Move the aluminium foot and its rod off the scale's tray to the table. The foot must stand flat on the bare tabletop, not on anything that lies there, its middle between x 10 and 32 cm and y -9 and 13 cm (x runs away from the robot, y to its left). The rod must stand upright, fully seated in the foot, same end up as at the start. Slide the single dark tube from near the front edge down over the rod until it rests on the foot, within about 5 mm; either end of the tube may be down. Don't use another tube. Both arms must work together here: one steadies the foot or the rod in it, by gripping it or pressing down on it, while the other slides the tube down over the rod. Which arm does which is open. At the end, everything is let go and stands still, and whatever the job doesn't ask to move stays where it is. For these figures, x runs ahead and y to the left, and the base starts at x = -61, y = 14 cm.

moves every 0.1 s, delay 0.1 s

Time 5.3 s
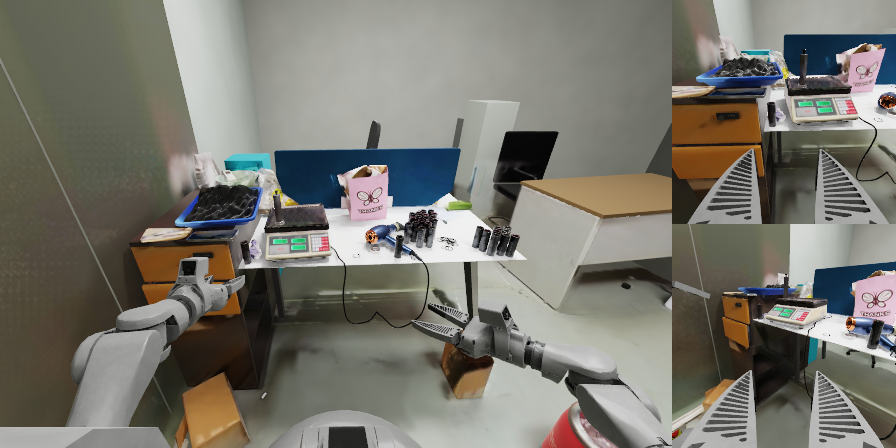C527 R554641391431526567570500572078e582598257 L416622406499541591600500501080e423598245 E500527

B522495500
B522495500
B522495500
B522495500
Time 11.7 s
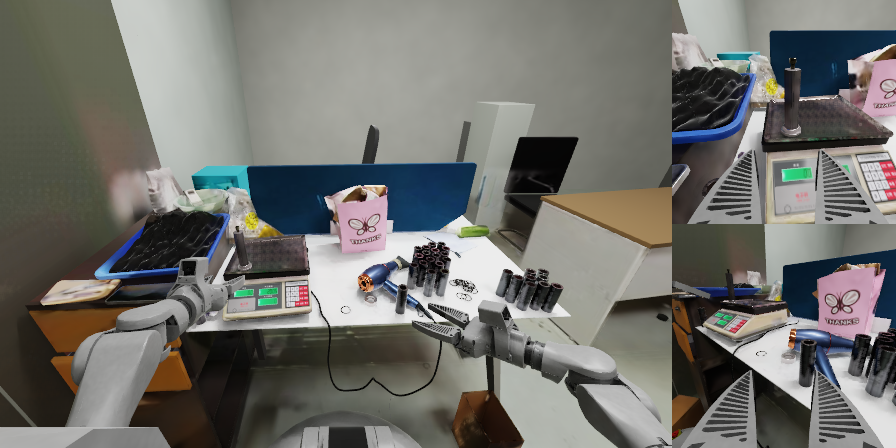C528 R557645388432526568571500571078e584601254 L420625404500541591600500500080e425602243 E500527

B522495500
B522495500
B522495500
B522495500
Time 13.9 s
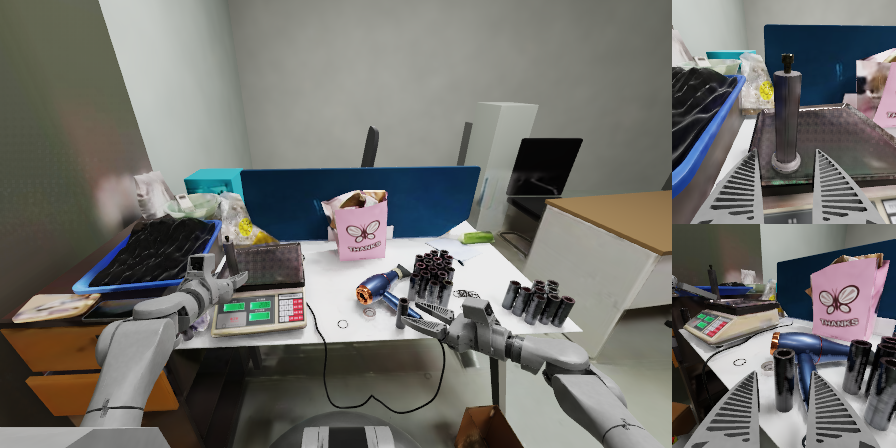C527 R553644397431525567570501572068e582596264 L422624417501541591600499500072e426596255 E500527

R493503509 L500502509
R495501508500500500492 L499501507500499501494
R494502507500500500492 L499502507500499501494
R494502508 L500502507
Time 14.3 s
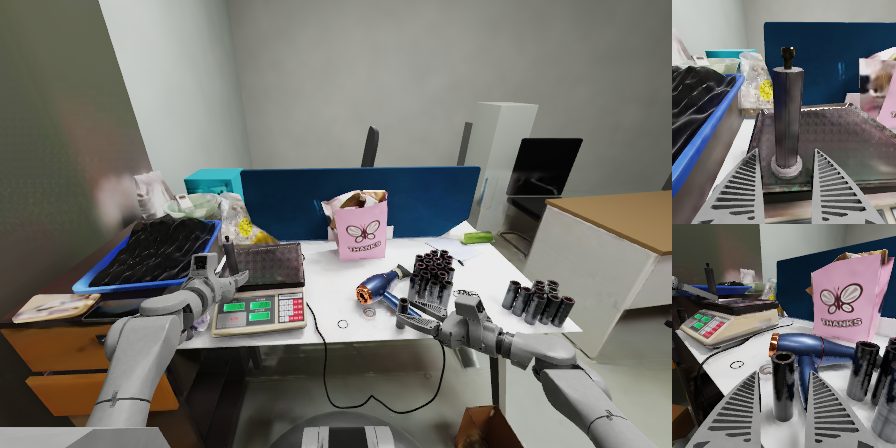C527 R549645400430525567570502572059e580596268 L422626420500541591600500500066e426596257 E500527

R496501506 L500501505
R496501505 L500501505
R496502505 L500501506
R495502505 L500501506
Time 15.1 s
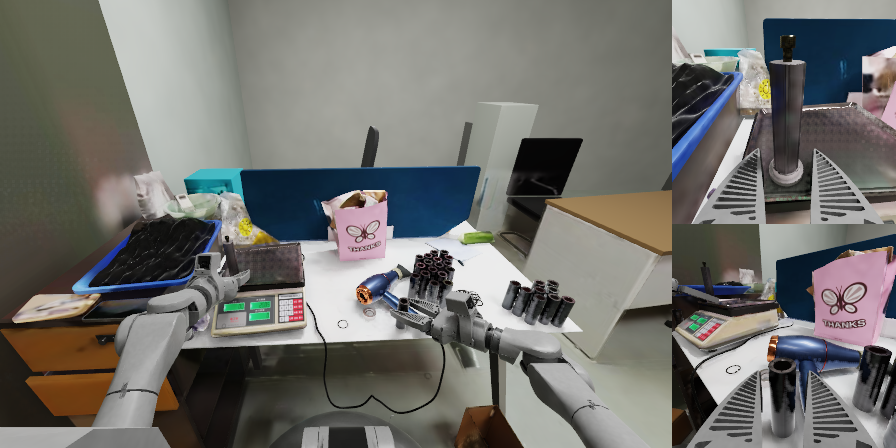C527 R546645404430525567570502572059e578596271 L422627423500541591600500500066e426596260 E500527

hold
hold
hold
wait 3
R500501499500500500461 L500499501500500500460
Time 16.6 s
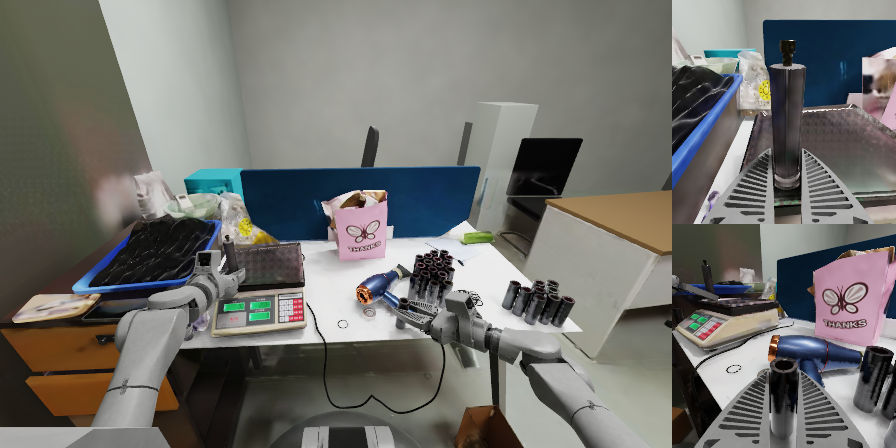C527 R546645403430525567570501572035e578596270 L422625423500541591600500500036e426596261 E500527

R503477501 L523479501501504500490
R501477501 L534489500500505499490
R499480501 L536495499500505499490
R499482501 L533498498500504499490
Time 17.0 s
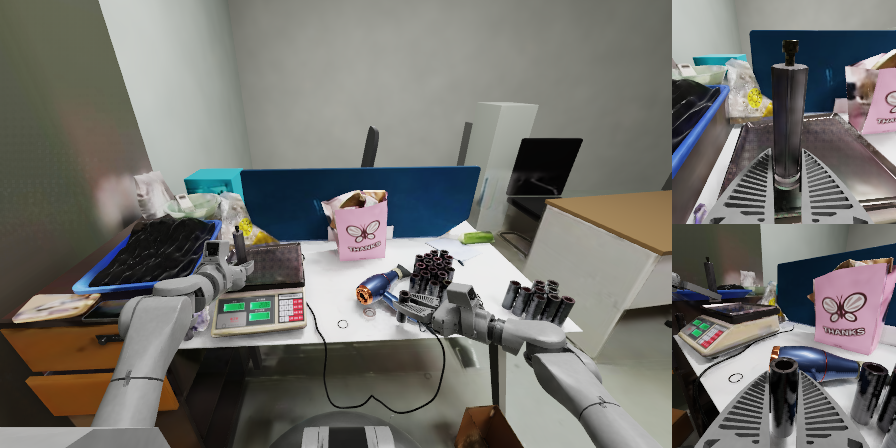C527 R545638403430526567569501572035e580596267 L432619423505541591600500495035e427596263 E500527

R497483502 L533499498500504500490
R495482503500500500490 L535501498500504500490
R494483503 L532501498500504500490
R492484503500499499490 L532501497500504500490
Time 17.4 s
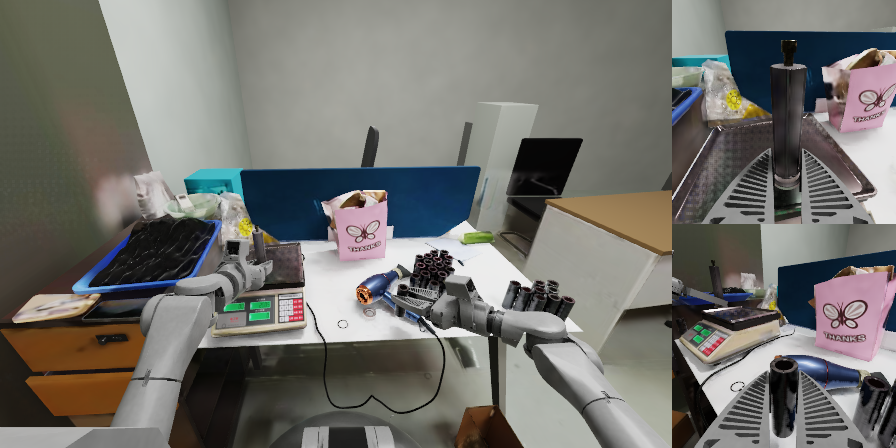C527 R544632404431526567569501572035e581596265 L446618423510541591599500489035e430596263 E500527

R490486503 L534501497500504500490
R490486503499499499490 L533501498500504500490
R489486504 L532500498500504500490
R489485504500498499490 L534500498500504499490
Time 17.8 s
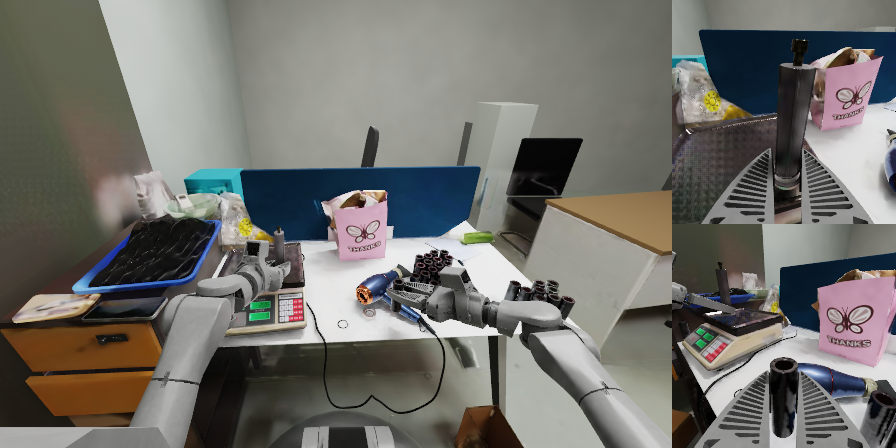C527 R540627405430529566569501573035e581596266 L462619422516541590598500482035e433597264 E500527

R489486504 L533499499500504499490
R489486504500498499490 L533499499500504500490
R488486503 L534499499500504500490
R489486504500499499490 L532499499500504500490
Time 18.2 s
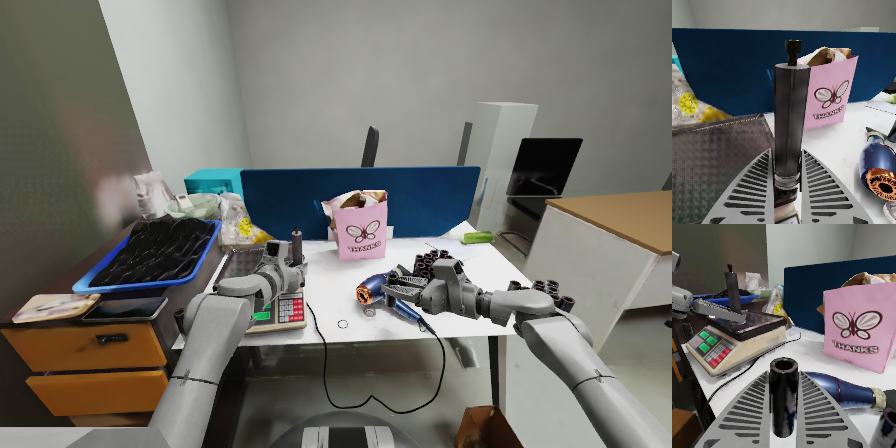C527 R535623406429530564567501574035e581596267 L476619421522541589597500476035e436597266 E500527

R489486504500499498490 L532499500501504500490
R488485504 L534500500501504500490
R489486504500499499490 L533499500500504499490
R489486504499498499490 L531504500500504499490
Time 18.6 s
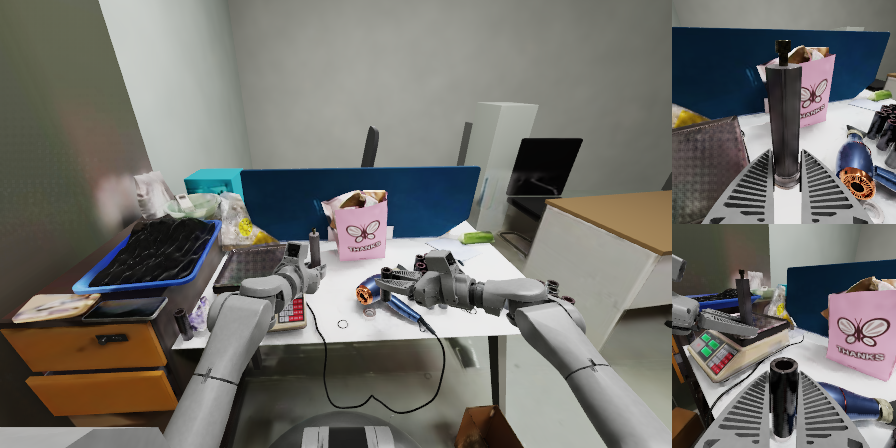C527 R531620407429532563566501575035e581596269 L488620421526541587596500471035e439597268 E500527

R488484504 L532511500500505500490
R489485504 L527512500501504500490
R488486504500498499490 L518519501
R487485504 L512528500
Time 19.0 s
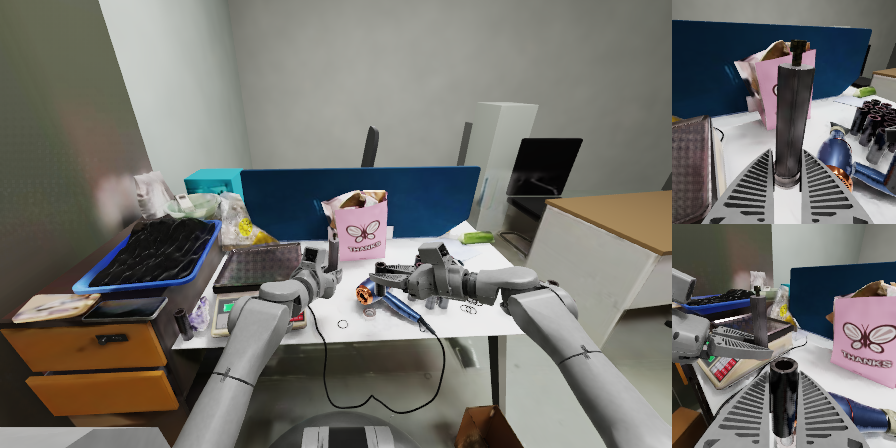C527 R527616408428534561565501576035e580595272 L499624421531541586594500466035e441597270 E500527

R489485504500499499490 L509528498
R489486503500499499490 L506529499
R487485504500498499490 L504533500
R489486504 L502530499
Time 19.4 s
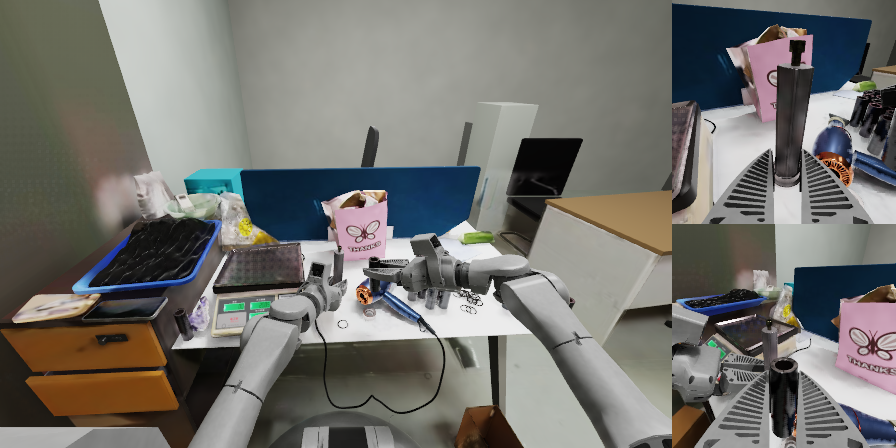C527 R522612409427536559563501578035e580594275 L502638421531540586594500466035e442597269 E500527

R491487503500499499490 L502525499
R491489502 L503521499
R492489503 L503518500
R494490503 L502513501
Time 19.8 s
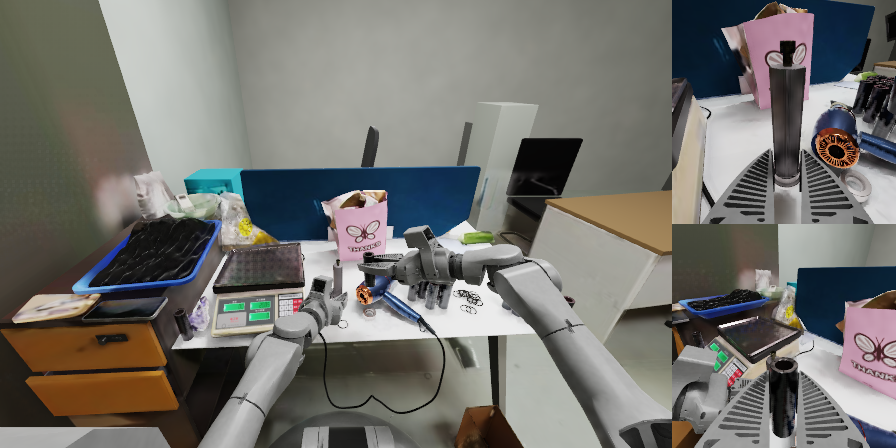C527 R519609410427537558562501578035e579593278 L503647420531541586594500466035e443597269 E500527

R495491502501499499490 L502510501
R496494501 L502504501
R497494501 L502503501
R497494501 L502503501
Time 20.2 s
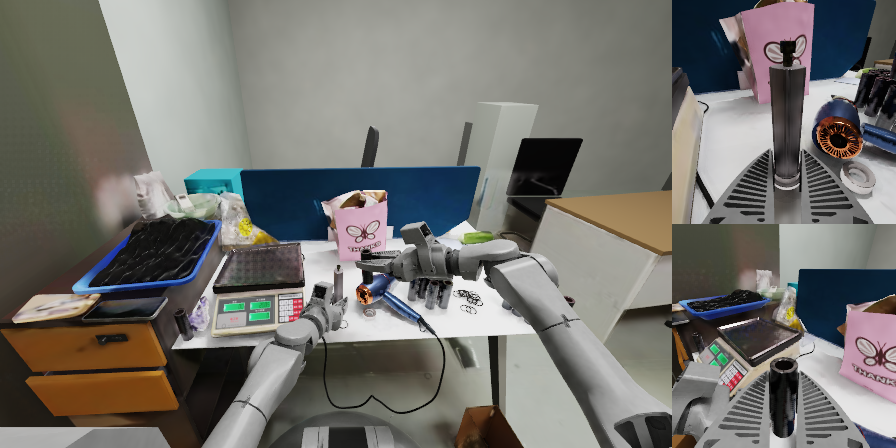C527 R518608410427538557562500578035e579593279 L503651420531541586594500466035e443597270 E500527

R497494501 L502504501
R496494501 L502504501
R496494501500499500490 L502504501
R496494501 L502504501
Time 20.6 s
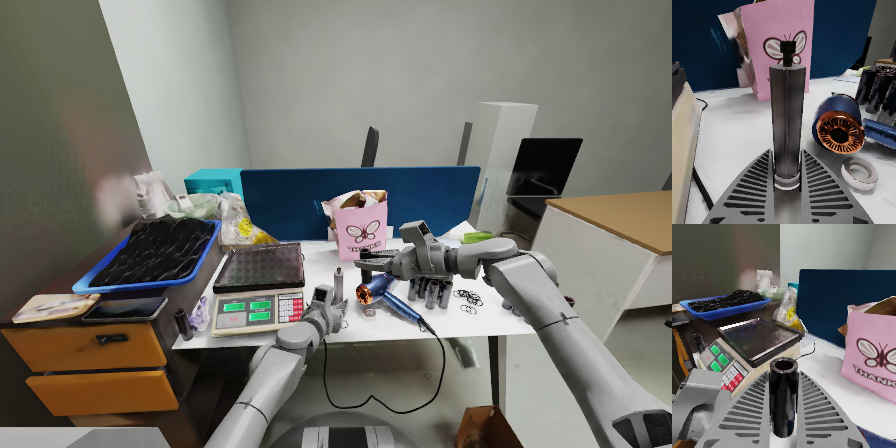C527 R517607410427538557562500579035e579592280 L503654420531541586594500466035e443597271 E500527

R498495500 L501501502
R499497500 L501498501
R499497500 L501497501
R499497499 L501497501
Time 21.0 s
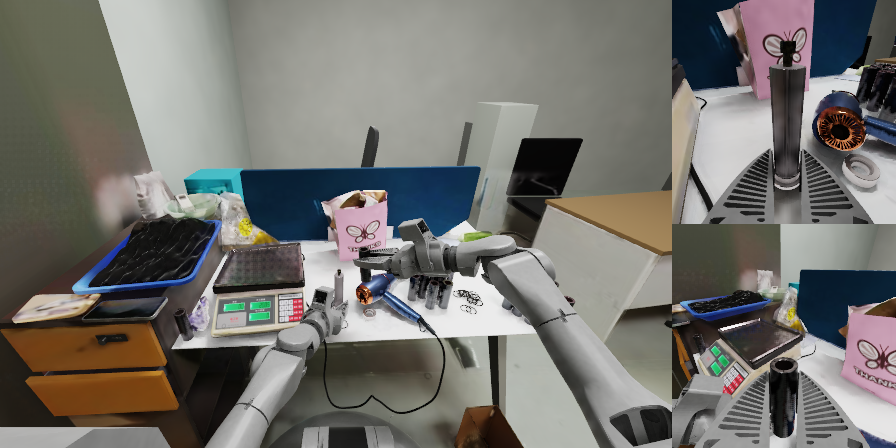C527 R516606411427538557562500579035e579592280 L503655421531541586594500466035e443597271 E500527

R499498499 L501498501
R499498499 L501498501
R499498500 L501498500
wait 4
R493500503 L500504500
R487500506499500499490 L501507500
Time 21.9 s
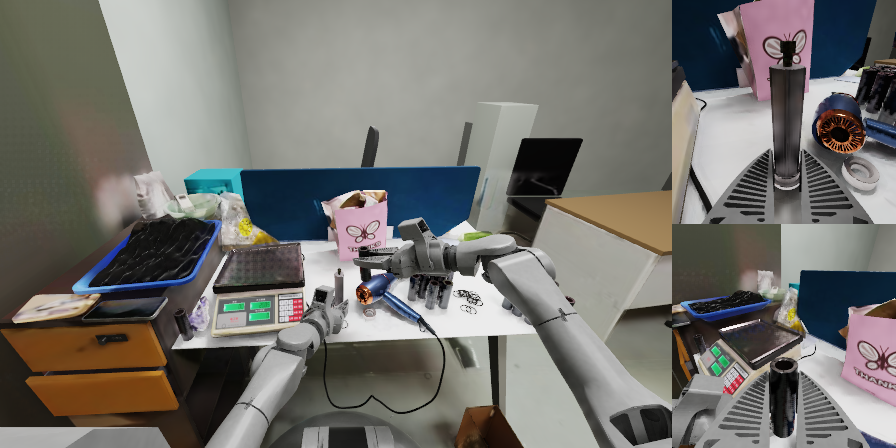C527 R515606411427538556561500579035e578592281 L504655421532540586594500466035e444597271 E500527

R485501510498501498490 L500509500
R485501513 L500507501499500500490
R484501513499501498490 L500504501
R483501513498500498490
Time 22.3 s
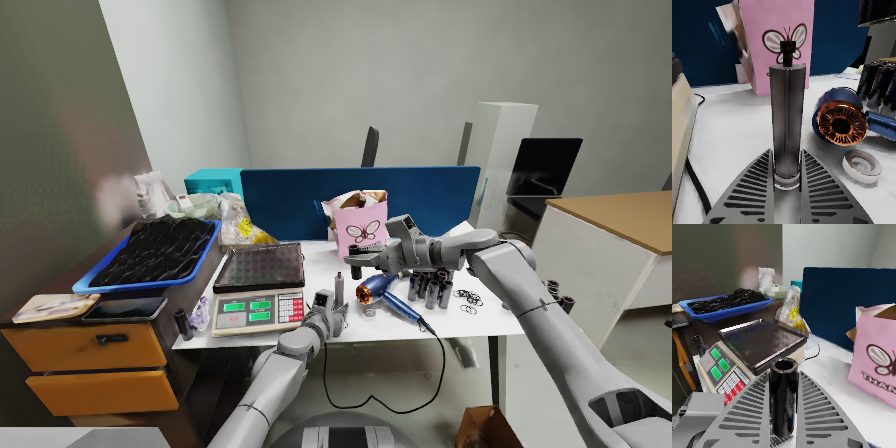C527 R508606413427540556561501579035e575591285 L504658421532541586594500466035e444597272 E500527

R484500513499501498490
R486500513499501498490
R490500508
R493500509
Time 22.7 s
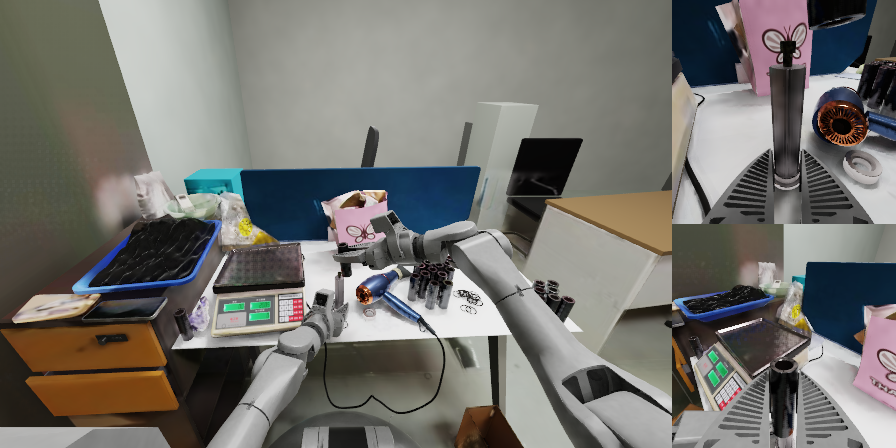C527 R502606417428543554561501579035e571589290 L504658421532541586594500466035e444596272 E500527

R493502508500501498490
R492501507
R494500506
R498501505499501499490
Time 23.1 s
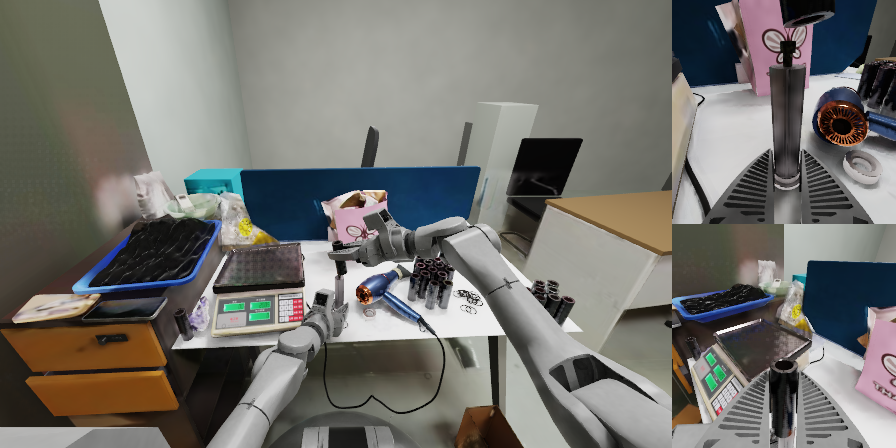C527 R498606419429544554561500579035e569587292 L504658421532541586594500466035e444596272 E500527

R498502504
R497502505
R496502505
R496501505
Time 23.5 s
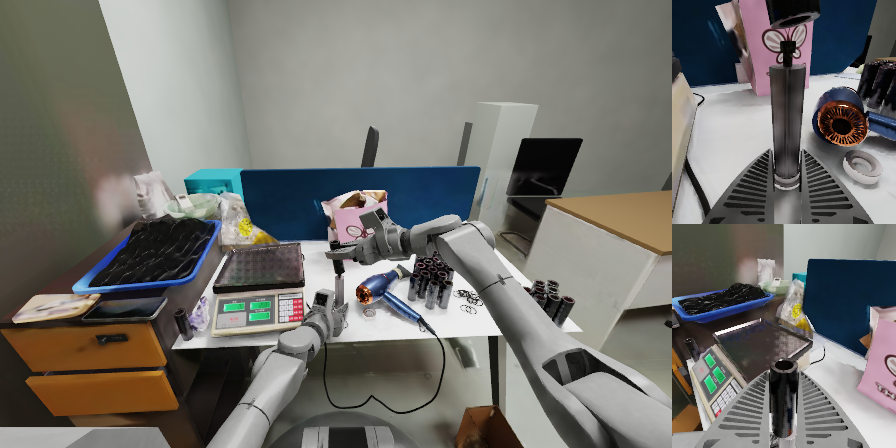C527 R496607420429545554561501579035e568587294 L504658421532541586594499466035e444596272 E500527

R498501504
R500501503
R501501503
R501501502
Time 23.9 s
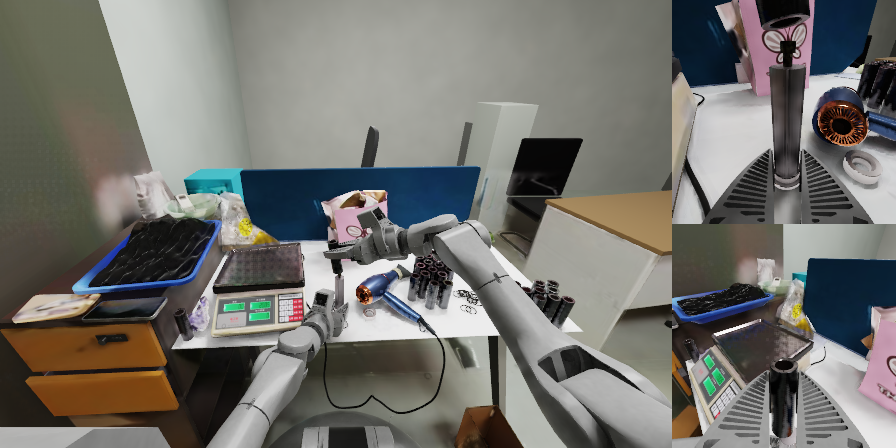C527 R495607421429545554561501579035e567586294 L504658421532541586594499466035e444596272 E500527

R502501502
hold
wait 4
R501504503499500499490
R501509506
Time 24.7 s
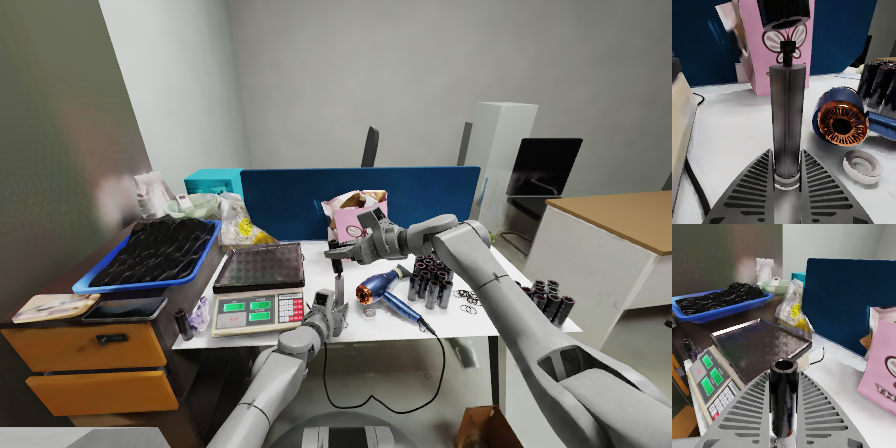C527 R496607422430546555562501579035e567586295 L504658421532541585594499466035e444596272 E500527

R500510504
R499510501
R499510500
R499510500
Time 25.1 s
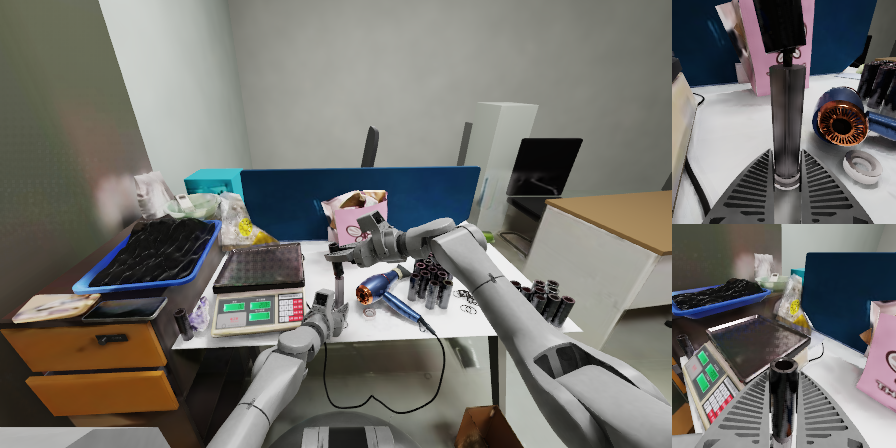C527 R496611423430546554562500579035e566586295 L504658421532541585594499466035e444596272 E500527

R500507499
R501506498
R503504497
R505503496
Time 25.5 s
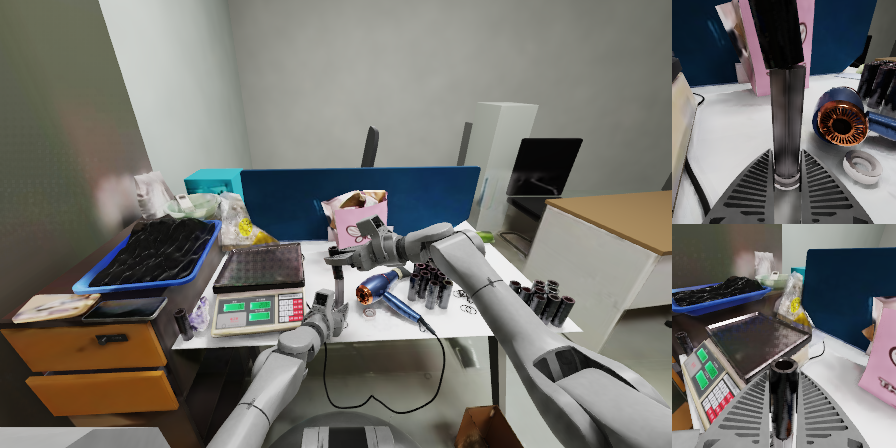C527 R496614423430546554561501579035e566586294 L504658421532541585594499466035e444596272 E500527

R505501496501500501490
R504499497502500503490
R503499497503500505490
R503499496504500506490
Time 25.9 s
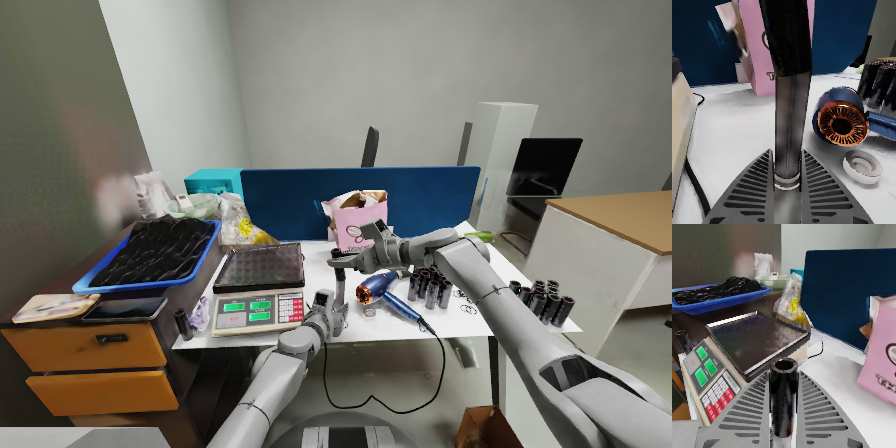C527 R498614422429544555562500579035e567588292 L504658421532541585594499466035e444596272 E500527

R503501495504500506490
R503502495504500506490
R503502496504500506490
R502502497504500507490
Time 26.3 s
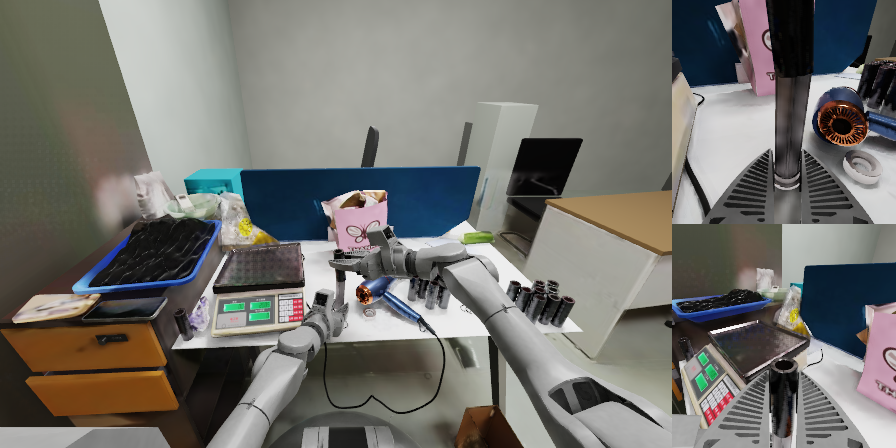C527 R499614421426535558562500579035e567591287 L504658421532541585594499466035e444596272 E500527

R502501497504500506490
R501501497503500506490
R500499498502499504490
R500499498
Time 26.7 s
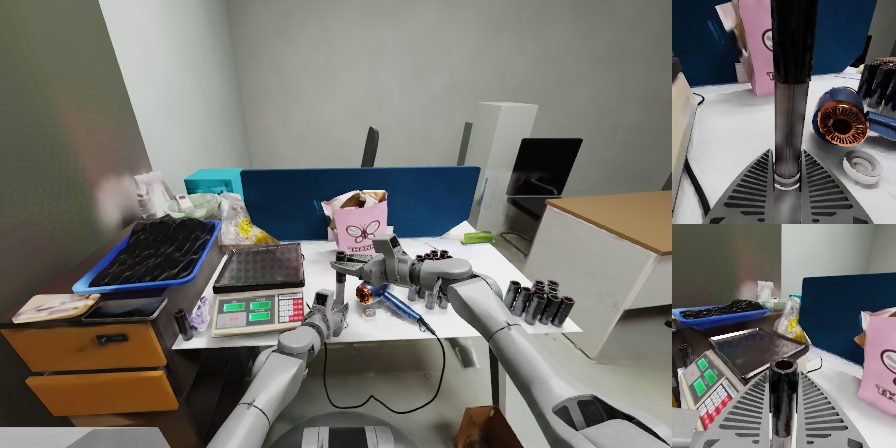C527 R500616420424526559561500579035e567592284 L504658421532541585594499466035e444596272 E500527

R500497499
R500497500
R500497500
R500497500
R500497500
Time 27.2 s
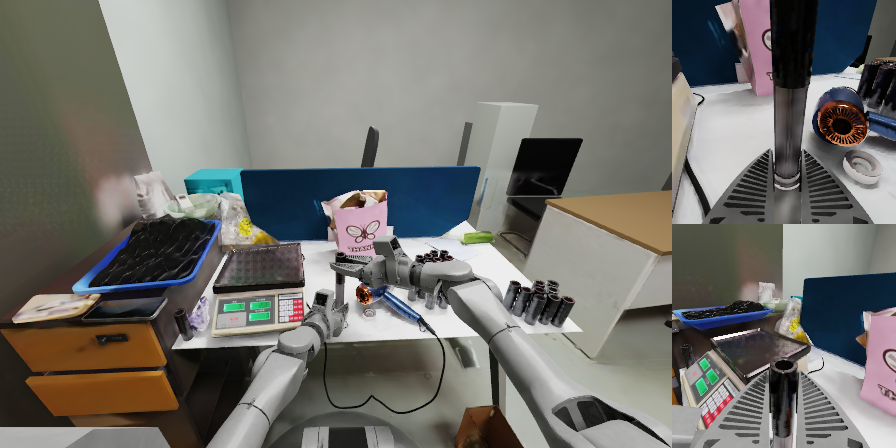C527 R500615420423525559561500579035e567592284 L504658421532541585594499466035e444596272 E500527

R500498500
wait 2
R499510501
R498522502
R497534500
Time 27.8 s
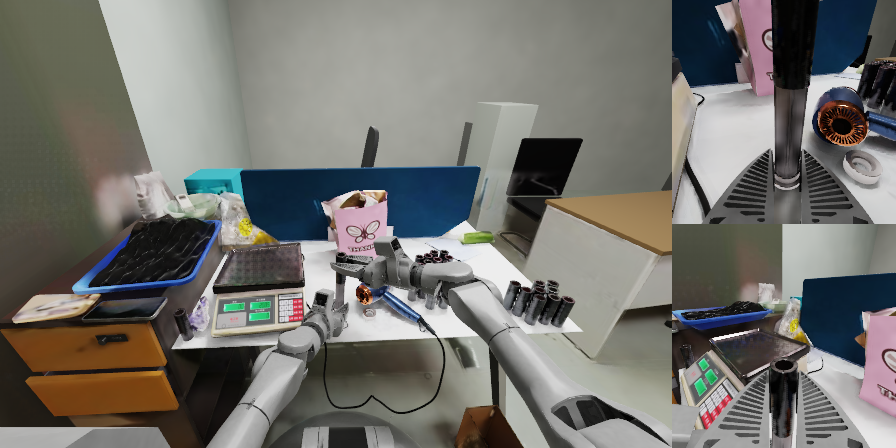C527 R500619420423525559561501579035e566592284 L504658421532541585594499466035e444596272 E500527

R498537499
R499526500
R498522500
R498522500
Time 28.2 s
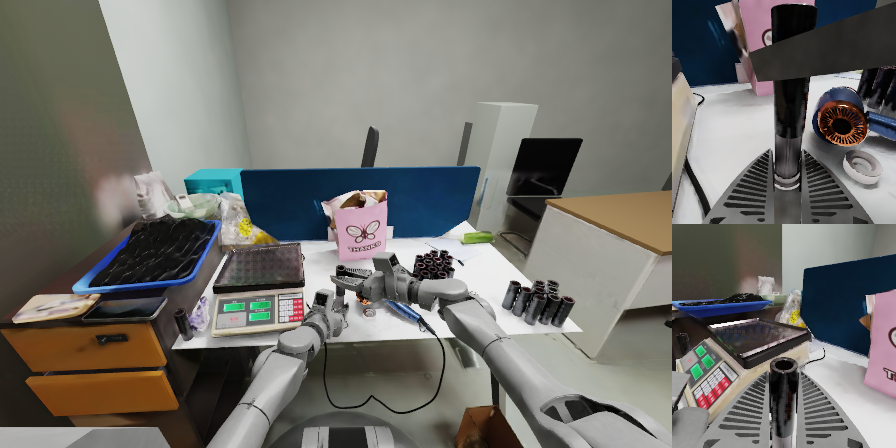C527 R500629420423525559561501579035e564591286 L504658421532541585594499466035e444596272 E500527

R499523499
R499517500
R498514500
R498513500
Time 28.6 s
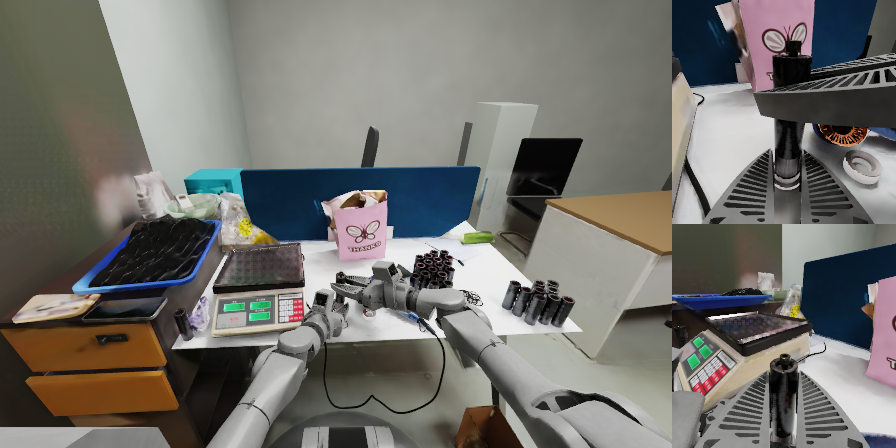C527 R500636420423524559561501579035e563590288 L504658421532541585594499466035e444596272 E500527

R498511500
R499510500
R499507499
R499507499
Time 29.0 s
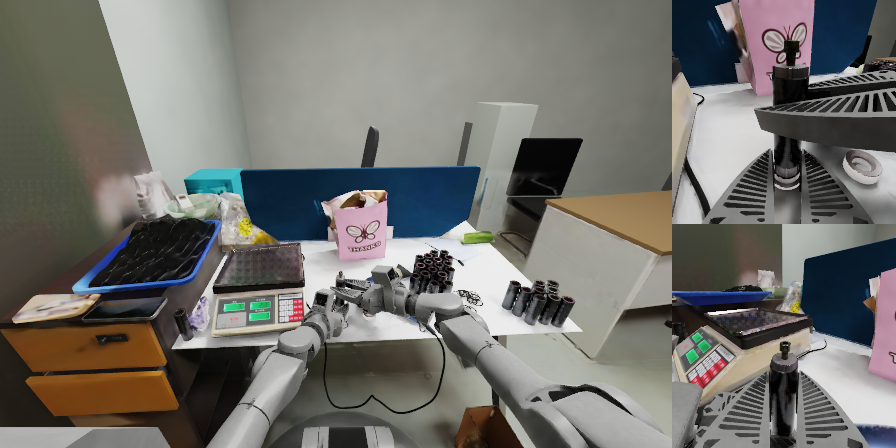C527 R499639420423524559561501579035e561589290 L504658421532541585594499466035e444596272 E500527

R499508499
R499510500
R499508500
R499505500
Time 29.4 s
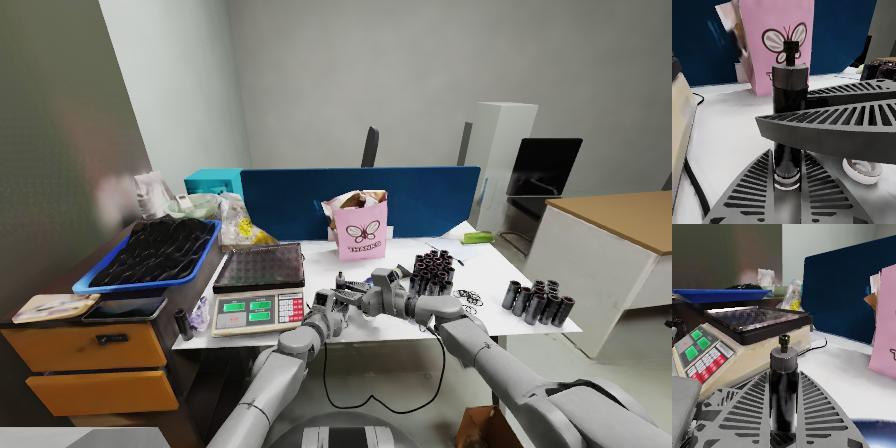C527 R499641420423524559561501579035e561588291 L504658421532541585594499465035e444596272 E500527

R499503499
R499502499
R499502500
R500503499
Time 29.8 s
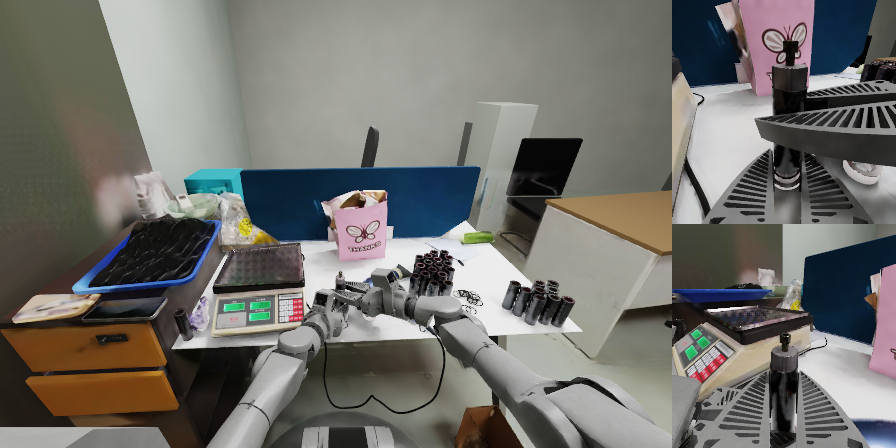C527 R499641420423524559561501579035e561588292 L504658421532541585594499466035e444596272 E500527

R500503499
hold
hold
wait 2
R500500500499500500523 L500500500500500500526
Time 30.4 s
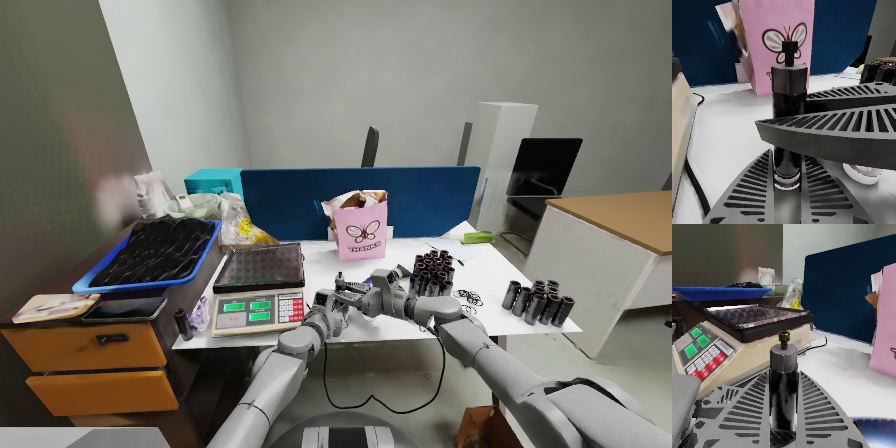C527 R499642420423525559561500579035e561588291 L504658421532541585594499466035e444596272 E500527

R500500500500500500523 L500500500500500500526
R500500500500500500517 L500500500500500500518
hold
hold
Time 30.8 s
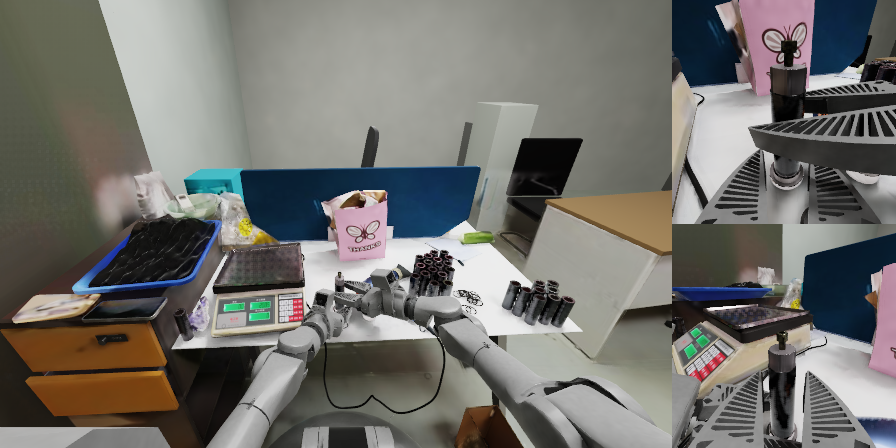C527 R499642420423525559561500579055e561588291 L504658421532541585594499466059e444597272 E500527

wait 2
R508497493 L498496493
R517493486 L495493487
R525494480 L493492479
R524495479 L493492477
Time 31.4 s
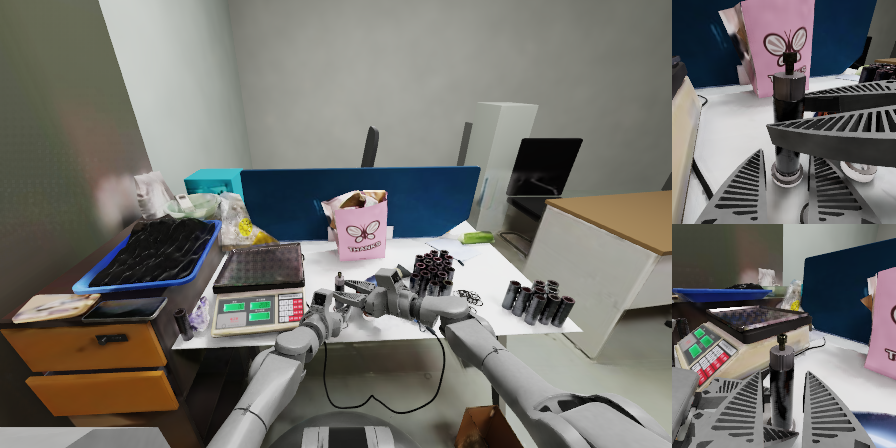C527 R505639417423525559561500579055e565591285 L502655417531541586594499466059e442598267 E500527

R521496482 L494494479
R515497486 L494495482
R511498490 L495495484
R508498493 L496496486
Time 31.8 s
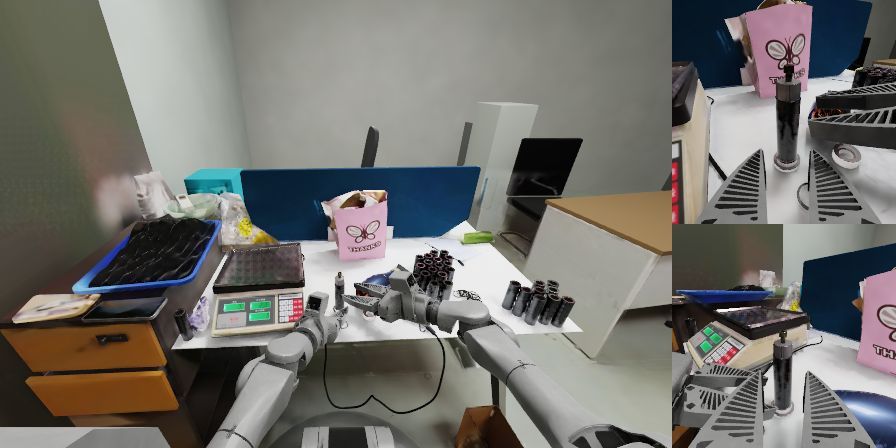C527 R511637411423525559561500579055e570594279 L500651410531541586594499466059e440599260 E500527

R507498495 L497497488
R505498496 L498498490
R503498497 L499499494
R502499498 L499499495
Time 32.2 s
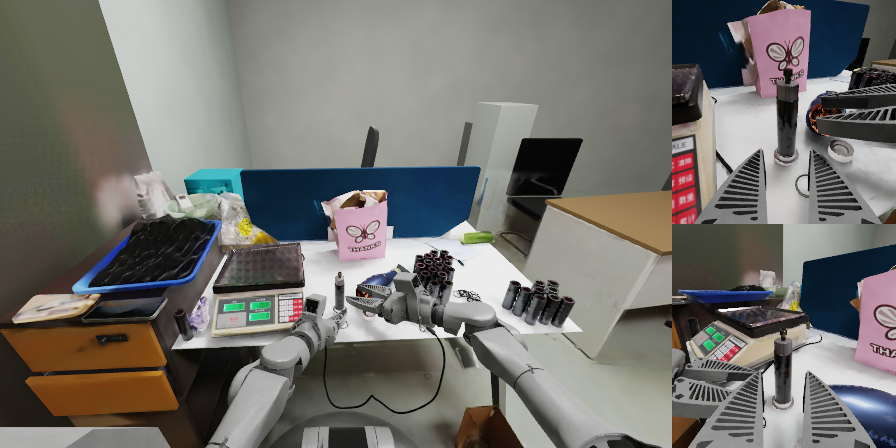C527 R513637410423526559561500579055e571595277 L499650407531541586594499466059e439599256 E500527

L498498494
L498498493
L498498493
L499498494
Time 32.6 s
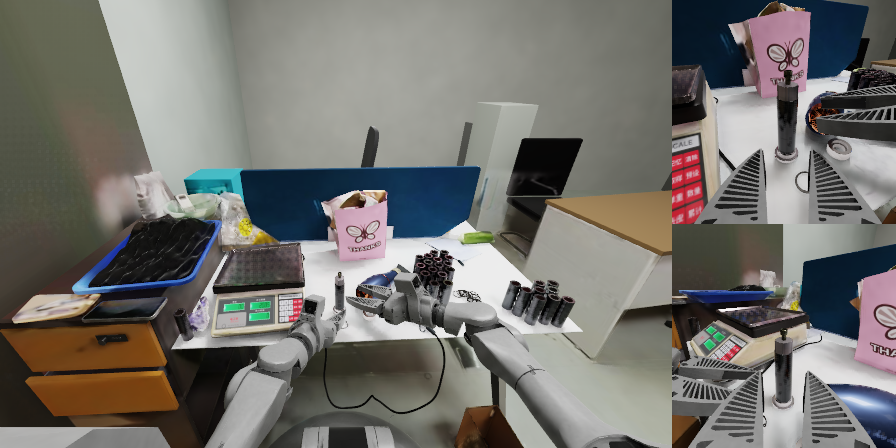C527 R513637410423525559561500579055e571595276 L498649405531541586594499466059e439599254 E500527

L500500496
L500501498
hold
hold
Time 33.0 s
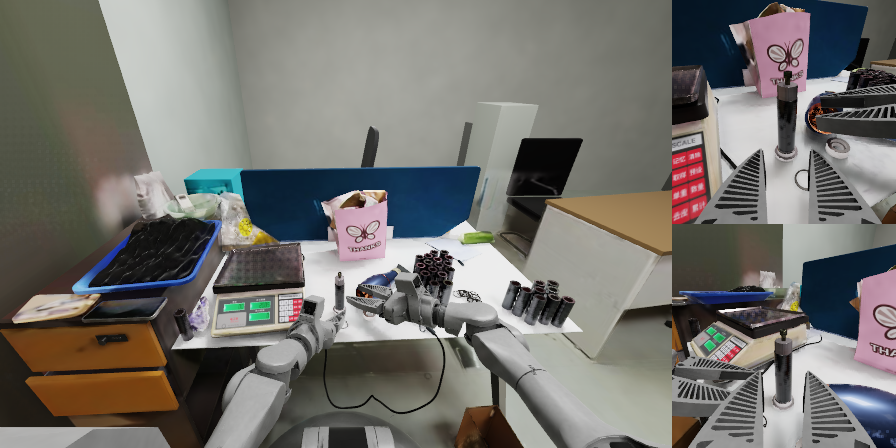C527 R513637409423525559561500579055e571595276 L498649405531541586594499466059e439599253 E500527

hold
hold
hold
hold
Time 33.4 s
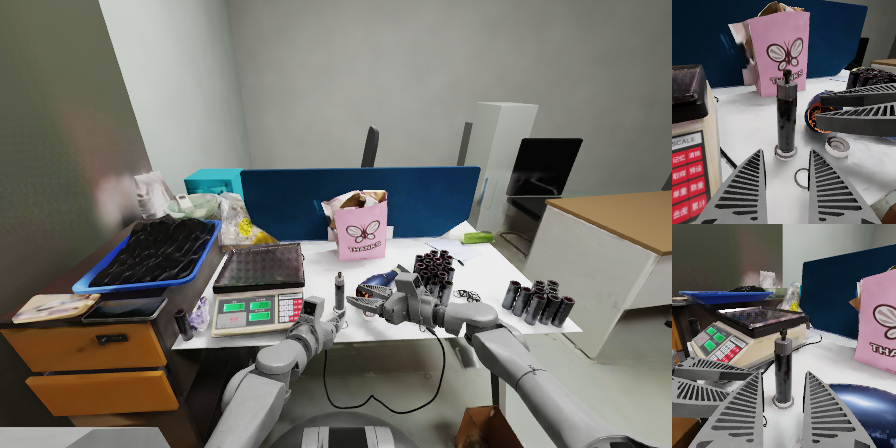C527 R513637409423525559561501579055e571595276 L498649404532541585594499466059e438599253 E500527

hold
hold
hold
hold
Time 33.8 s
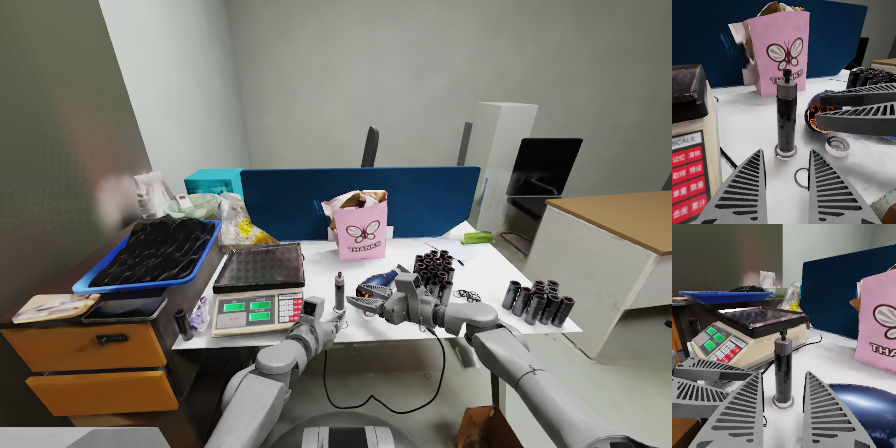C527 R513637409423525559561501579055e571595276 L498649404532541585594499466059e438599253 E500527

hold
hold
hold
hold
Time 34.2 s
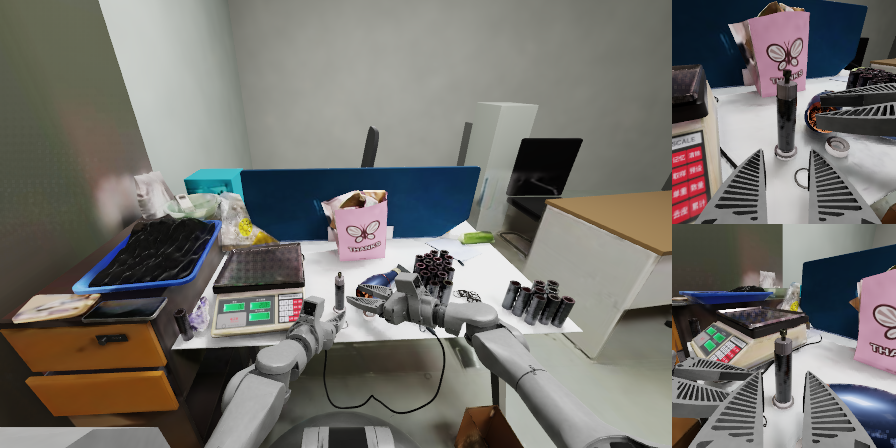C527 R513637409423525559561501579055e571595276 L498649404532541585594499466059e438599253 E500527

done
